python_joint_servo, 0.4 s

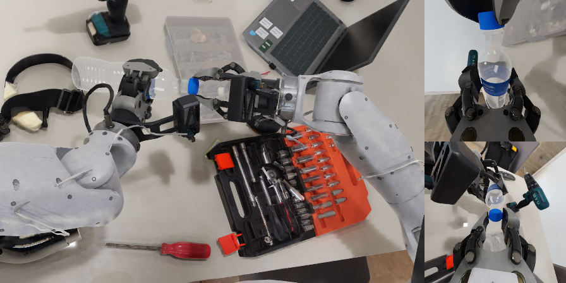R joints -31 -40 35 -103 -53 -41 16, 463 -36 213, 28 86 -43, 89 -6 46, 28. L joints -4 -50 30 -116 76 37 -40, 493 40 170, 86 -44 -27, -42 -28 -87, 60. Camera 148 204 797, 32 -38 -87, -11 -92 37
right.servo_j([-0.536, -0.705, 0.604, -1.792, -0.927, -0.722, 0.280])
right.gripper.move(0.028)
left.servo_j([-0.066, -0.881, 0.515, -2.018, 1.323, 0.649, -0.690])
left.gripper.move(0.060)

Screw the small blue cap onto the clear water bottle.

right.servo_j([-0.534, -0.713, 0.601, -1.786, -0.933, -0.718, 0.281])
right.gripper.move(0.023)
left.gripper.move(0.019)
